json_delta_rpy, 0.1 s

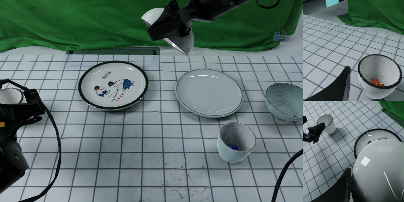R 437 -18 254, 26 70 -67, 84 -51 -20, 96. L 358 318 117, 83 45 -32, 47 -88 0, 98. Camera 20 13 505, 67 0 -74, 1 -100 1

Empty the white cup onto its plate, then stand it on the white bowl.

{"right": {"position": {"x": 1.5, "y": -1.9, "z": -0.2}, "rotation": {"roll": -0.5, "pitch": -0.5, "yaw": -0.1}, "grip": 0.56}, "left": {"grip": 1.00}}
